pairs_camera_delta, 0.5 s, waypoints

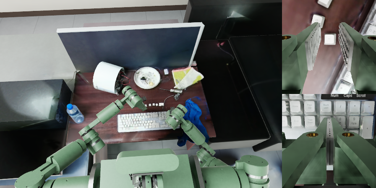R 203 166 1244, -2 26 97, 100 -7 4, 0. L 24 94 1289, 30 33 90, 48 76 -44, 23. Camera 1201, 0 -50 -87

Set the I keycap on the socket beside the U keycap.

L: position x=+1 y=+8 z=+13 rotation rx=+0.1 ry=+0.3 rz=+0.5 grip=+2
